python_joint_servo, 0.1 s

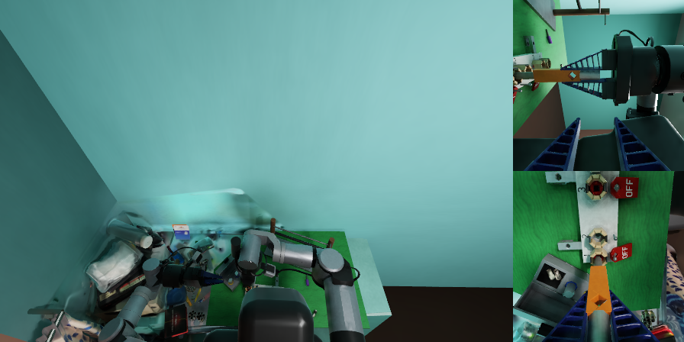R joints -97 -26 67 -87 -87 88 89, 339 66 205, 0 1 -100, -100 9 0, 22. L joints -23 61 -25 -74 156 87 107, 320 172 259, 0 -100 0, 0 0 100, 40. Camera -65 0 1267, 71 3 -71, 2 -100 -2
right.servo_j([-1.686, -0.446, 1.175, -1.518, -1.525, 1.540, 1.547])
right.gripper.move(0.022)
left.servo_j([-0.405, 1.071, -0.439, -1.287, 2.716, 1.515, 1.875])
left.gripper.move(0.040)

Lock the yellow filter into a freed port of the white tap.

right.servo_j([-1.675, -0.444, 1.183, -1.523, -1.516, 1.529, 1.548])
right.gripper.move(0.000)
